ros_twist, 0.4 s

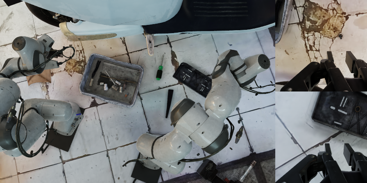R 542 -528 140, -1 16 -99, -10 98 16, 30. L 309 451 169, 19 -4 -98, -43 90 -12, 31. Camera 118 -171 1338, 13 8 -99, 35 -94 -3

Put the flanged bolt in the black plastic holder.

right_twist: {linear: {x: 0.006, y: -0.009, z: 0.003}, angular: {x: 0.01, y: 0.00, z: -0.02}}
right_gripper: {position: 0.031}
left_twist: {linear: {x: 0.008, y: 0.023, z: -0.107}, angular: {x: 0.00, y: 0.18, z: 0.18}}
left_gripper: {position: 0.031}
